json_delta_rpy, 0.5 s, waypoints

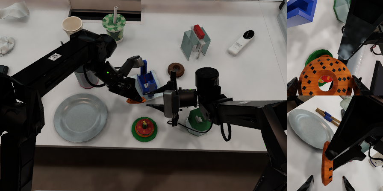R 332 -34 103, 7 97 -22, 80 8 59, 33. L 337 15 100, -35 -69 -63, -53 -41 74, 63. Camera 8 -6 737, 47 -1 -88, 1 -100 2

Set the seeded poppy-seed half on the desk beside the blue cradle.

{"right": {"position": {"x": 65.0, "y": -96.6, "z": 16.8}, "rotation": {"roll": -12.5, "pitch": 18.1, "yaw": -26.9}}, "left": {"position": {"x": 27.8, "y": 35.7, "z": 13.3}, "rotation": {"roll": 7.3, "pitch": -18.5, "yaw": 15.6}, "grip": 0.68}}
